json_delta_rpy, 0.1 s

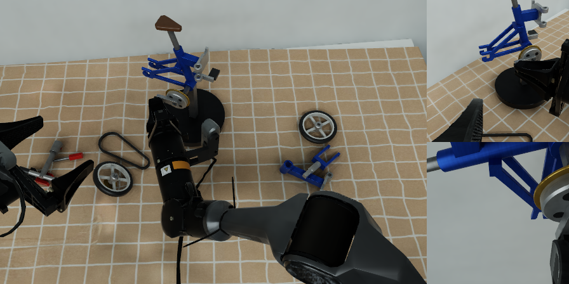R 451 74 135, 99 15 -2, -2 3 -100, 7. L 322 208 247, 67 -68 -30, -73 -68 -7, 100. Camera 12 26 776, 48 -6 -88, -13 -99 0

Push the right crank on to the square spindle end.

{"right": {"position": {"x": -0.3, "y": 0.2, "z": 0.1}, "rotation": {"roll": 0.1, "pitch": 0.1, "yaw": 0.2}, "grip": 0.00}, "left": {"position": {"x": 0.2, "y": -0.4, "z": 0.2}, "rotation": {"roll": 0.0, "pitch": 0.1, "yaw": -0.2}}}
